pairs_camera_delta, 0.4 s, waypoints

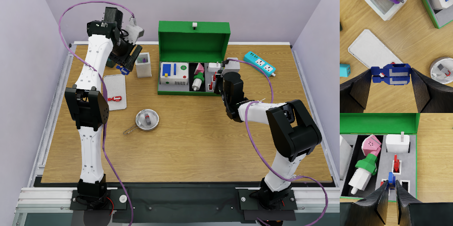R 206 -143 1056, -8 -68 73, 100 -2 10, 10. L -179 -197 1002, 22 10 97, 82 52 -24, 61. Camera 947, 0 -49 -87

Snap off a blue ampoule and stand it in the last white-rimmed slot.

R: position x=+18 y=+8 z=+13 rotation rx=-0.1 ry=+5.4 rz=+2.6 grip=-10 | L: position x=-67 y=+13 z=+79 rotation rx=-6.8 ry=-17.1 rz=-31.5 grip=-41
